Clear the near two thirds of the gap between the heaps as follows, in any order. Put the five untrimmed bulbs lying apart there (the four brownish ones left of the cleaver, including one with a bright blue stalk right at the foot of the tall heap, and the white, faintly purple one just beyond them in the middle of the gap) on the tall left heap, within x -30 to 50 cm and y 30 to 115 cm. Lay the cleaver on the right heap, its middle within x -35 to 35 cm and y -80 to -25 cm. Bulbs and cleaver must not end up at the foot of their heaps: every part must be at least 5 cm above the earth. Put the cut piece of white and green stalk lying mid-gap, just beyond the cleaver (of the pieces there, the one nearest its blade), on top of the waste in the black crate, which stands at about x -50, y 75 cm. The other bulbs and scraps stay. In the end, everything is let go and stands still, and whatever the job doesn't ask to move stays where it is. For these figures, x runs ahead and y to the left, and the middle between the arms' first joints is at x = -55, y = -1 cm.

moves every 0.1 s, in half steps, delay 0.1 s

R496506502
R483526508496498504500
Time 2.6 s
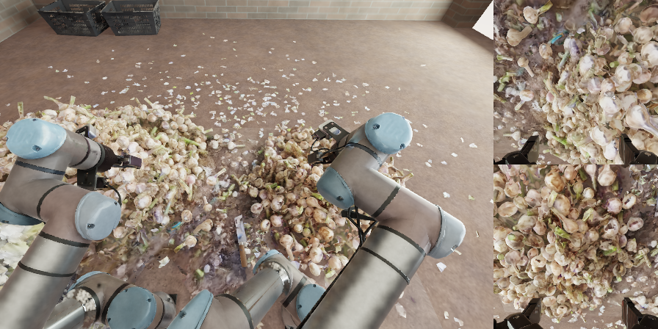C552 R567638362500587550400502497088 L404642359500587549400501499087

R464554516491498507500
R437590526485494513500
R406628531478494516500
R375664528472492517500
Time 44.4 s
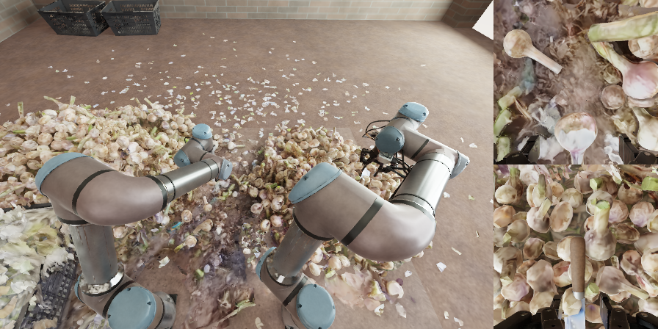C552 R633687389499600499417500556045 L456731412500600500420500561087

L500550500
L500546500
L500542498
L500538498
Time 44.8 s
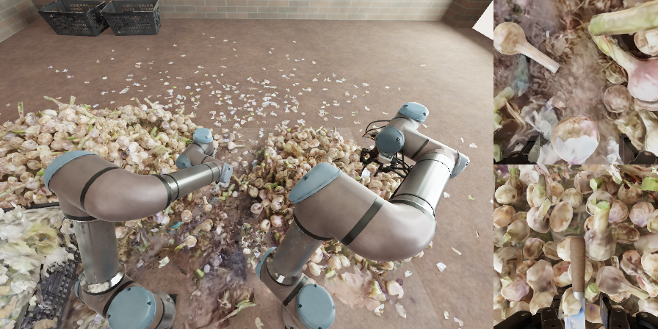C552 R633687389499600499417500556045 L456736412500600500420500561087

L500536498
L500526498498500500460
L500520498498500500460
L500512498498500500460
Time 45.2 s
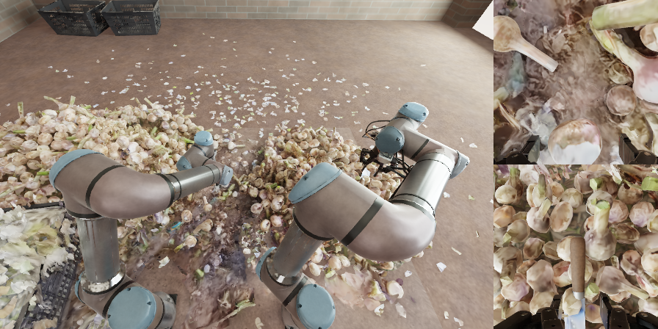C552 R633687389499600499417500556045 L456740412500600500420500561087

L500508498
L500506498500500500460
L498504500500500500460
L500504500500500500460
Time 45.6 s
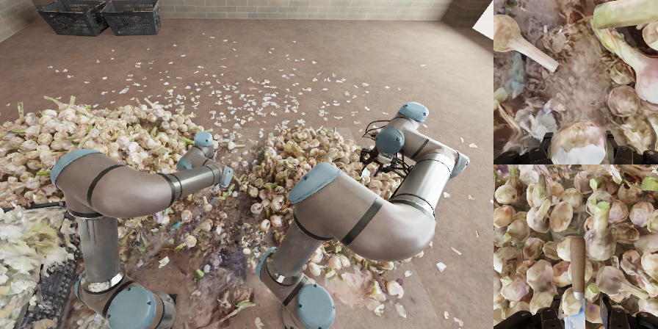C552 R633687389499600499417500556045 L456741412500600500421500561059

L500504500500500500460
L500504500500500500460
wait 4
L500492500
L500480500
L500468500
L500456500
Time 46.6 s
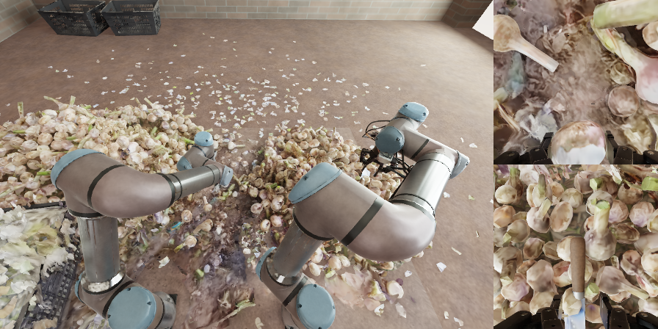C552 R633687389499600499417500556045 L456741412500600499421500561059

L500446502
L500454502
L500464500
L500476500
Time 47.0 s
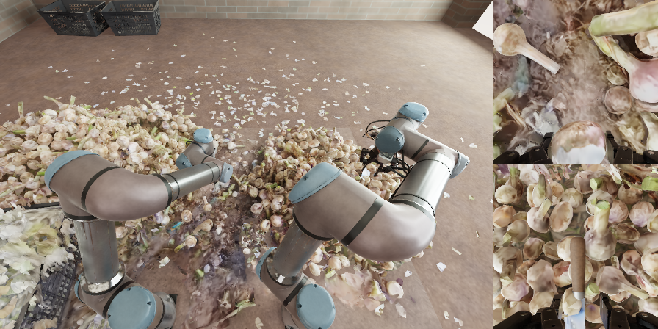C552 R633687389499600499417500556045 L456736412500600499421500561059

L500484500
L502490502
L502492502
L502494502
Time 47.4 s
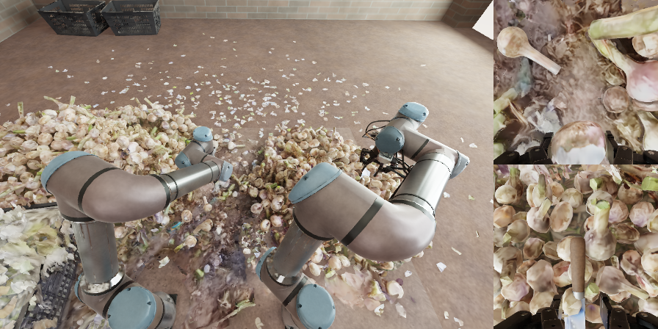C552 R633687389499600499417500556045 L456734411500600499421500561059

hold
hold
hold
hold
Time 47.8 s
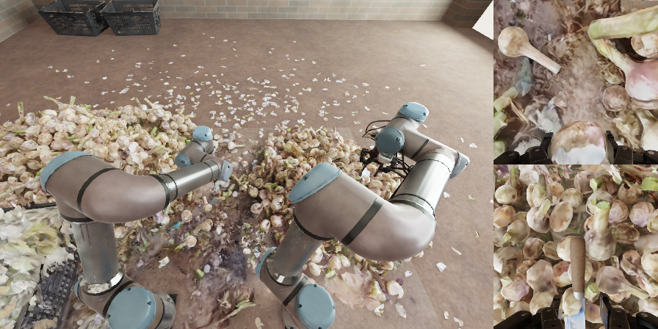C552 R633687389499600499417500556045 L456733412500600500421500561059

hold
L478466518504498500490
L420366558514490499490
L328228591528478499490
L337246584526478499490
L367296559520482500490
L307220541526476503490
